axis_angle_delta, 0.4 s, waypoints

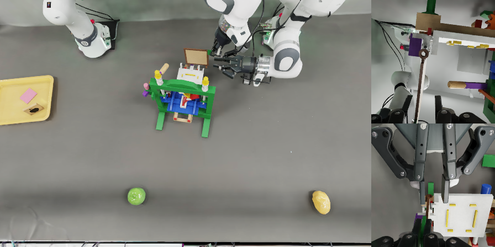R 228 125 239, -5 -28 -96, 98 -18 0, 4. L 242 145 189, -17 -98 -7, 97 -16 -16, 26. Camera 827 39 1061, -32 -4 -95, 0 100 -4

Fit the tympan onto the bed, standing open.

right position: 0.0 0.0 0.0; rotation: 0.19 0.06 0.98 0.1; gripper: 0.0
left position: -1.3 -0.1 -0.6; rotation: -0.22 -0.97 -0.07 9.3; gripper: 2.6
